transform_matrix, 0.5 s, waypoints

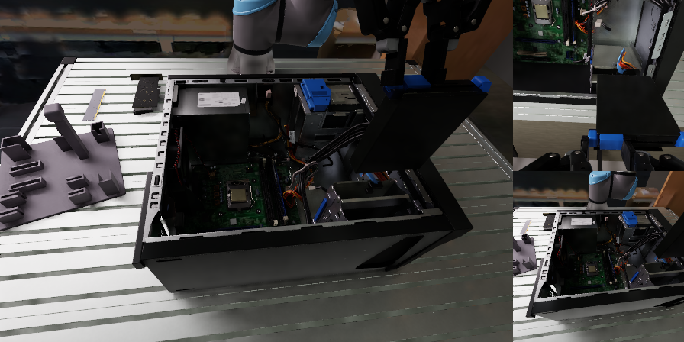R 544 78 345, 59 1 -81, -2 100 0, 39. Camera 755 -111 474, -60 13 -79, 12 99 7
matrix: -0.810 -0.021 0.585 0.544 -0.020 1.000 0.009 0.078 -0.586 -0.004 -0.811 0.345; gripper: 0.039

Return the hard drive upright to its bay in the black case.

matrix: -0.805 0.005 0.593 0.554 0.006 1.000 0.000 0.069 -0.593 0.004 -0.805 0.313; gripper: 0.000
